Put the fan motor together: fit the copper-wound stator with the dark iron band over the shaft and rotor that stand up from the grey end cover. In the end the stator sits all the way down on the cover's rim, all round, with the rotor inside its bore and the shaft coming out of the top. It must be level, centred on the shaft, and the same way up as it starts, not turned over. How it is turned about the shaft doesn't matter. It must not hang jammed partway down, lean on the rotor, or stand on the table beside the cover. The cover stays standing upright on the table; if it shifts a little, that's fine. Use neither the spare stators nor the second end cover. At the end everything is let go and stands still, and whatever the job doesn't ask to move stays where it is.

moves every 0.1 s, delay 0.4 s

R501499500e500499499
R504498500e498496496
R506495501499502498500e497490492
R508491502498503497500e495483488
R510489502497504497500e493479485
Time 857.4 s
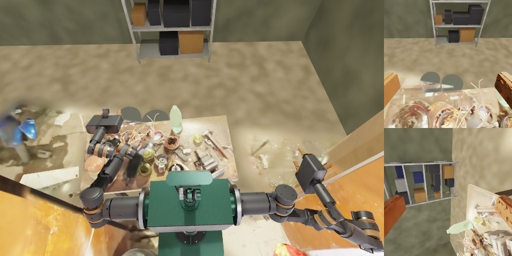C560 R618719341496540592501592460072e679737257 L396720404499539592600500502072e396760374

R512486503497504496500e491475484
R512483505497504494500e490471483
R513481508497505493500e487464484
R514478510496505491500e485458485
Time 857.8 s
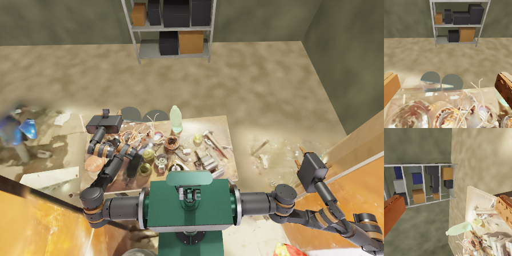C560 R620717342499541591503591459072e677733253 L396720404499539592600500502072e396760374

R513476513496504489500e483452488
R511473518495504488500e480447493
R508472522494503486500e478441500
R505472528494502484500e475438507
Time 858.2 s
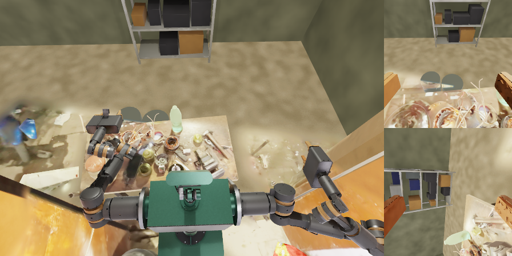C560 R625707345509544589511589455072e672717247 L396720404499539592600500502072e396760374

R500472534494501482500e472436515
R494474541493499480500e469435524
R488477548492496479500e467436534
R481482554491494478500e465439544
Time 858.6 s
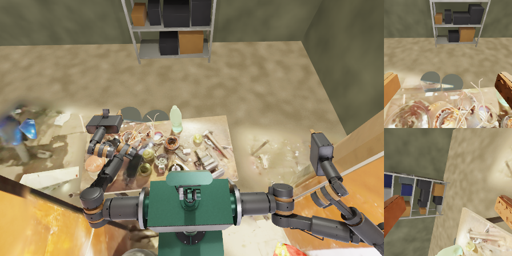C560 R627697353519546587524583450072e664697246 L396720404499539592600500502072e396760374

R473489560490493478500e462443554
R463498565489490477500e460449562
R455508569489487477500e459458569
R447519570489485478500e458468575
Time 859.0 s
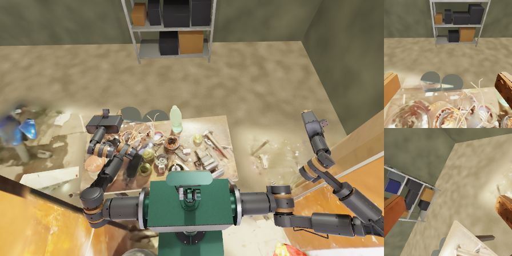C560 R622686372529546584550567446072e651671257 L396720404499539592600500502072e396760374

R438531569488483479500e457477580
R431543566488481481500e456488581
R425554561488479482500e456498582
R421563552488478484500e456508580
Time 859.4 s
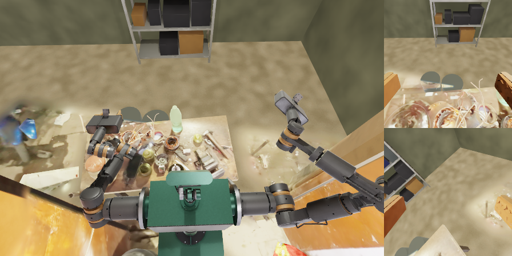C560 R601687403529548583581534452072e632651287 L396720404499539592600500502072e396760374

R418572542487477486500e457517577
R415577532488476488500e457526572
R414580521489477491500e458533566
R416581509489477493500e460538560
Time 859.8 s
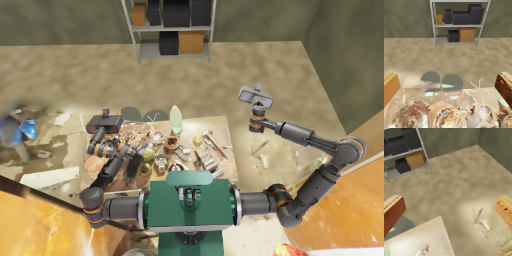C560 R573705426518554582596508474072e615647316 L396720404499539592600500502072e396760374

R418580498489477495500e462542553
R422576489490479496500e464544545
R427570482490481497500e465544538
R432563476491482499500e469543531
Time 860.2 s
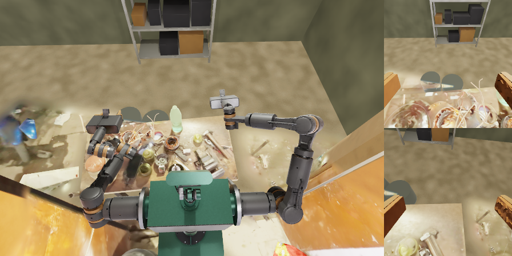C560 R536737436498566575599491510072e597658345 L396720404499539592600500502072e396760374

R438555473493483501500e473540525
R446548472493485501500e476537519
R454539473494488501500e479533514
R462531476496490501500e482527510
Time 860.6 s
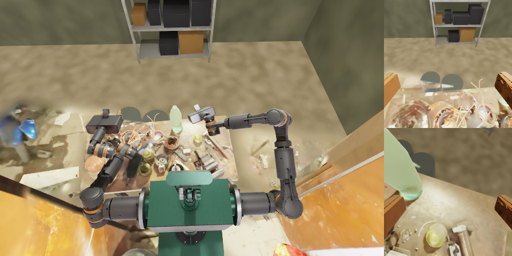C560 R503767430480577561590491542072e582676363 L396720404499539592600500502072e396760374

R471523480497492501500e486521507
R480516485497495501500e491515505
R489509492e494509502
R497503498e497503501
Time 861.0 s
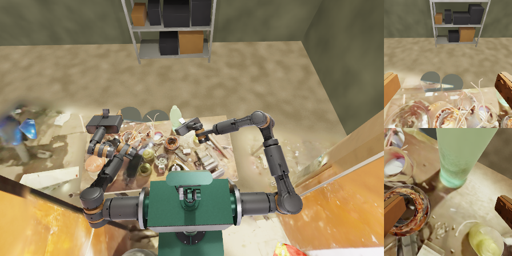C560 R481786418466581547580498560072e573691370 L396720404499539592600500502072e396760374

hold
R502500502
R502500502
R502500503
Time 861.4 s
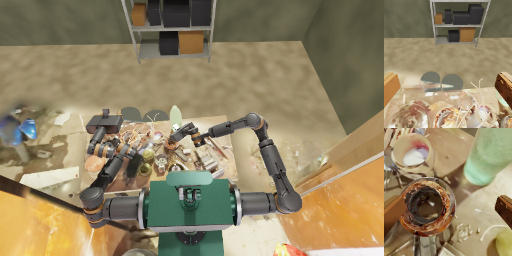C560 R473791411461582542575502566072e569697372 L396720404499539592600500502072e396760374

hold
hold
hold
hold
R499503500500499500460
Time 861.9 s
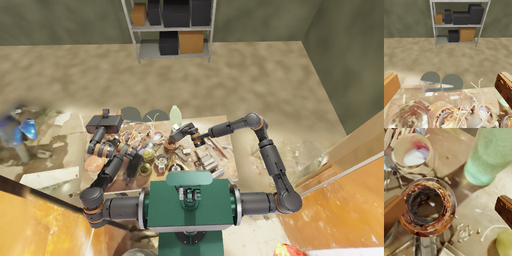C560 R473791412462582542575502566072e569697372 L396720404499539592600500502072e396760374

R498507500500499500460
R498510501500500500467
R498512500500500500478
R498513500500500500489
R498514500
